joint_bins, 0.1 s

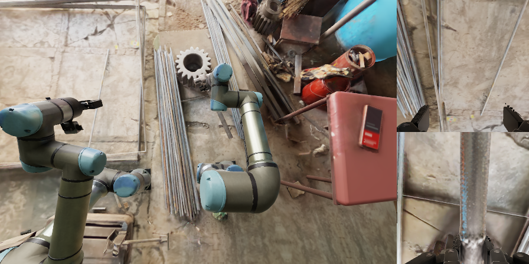R joints 83 -91 115 -129 -84 -25, 527 -195 198, 24 9 -97, -33 94 0, 28. L joints 73 -124 111 -105 -81 -14, 391 357 422, 48 3 -88, -1 100 2, 88. Camera 121 -61 1080, 16 -6 -99, -9 -100 5

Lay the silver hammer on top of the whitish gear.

129 132 124 127 127 133 0 128 128 128 128 128 128 255
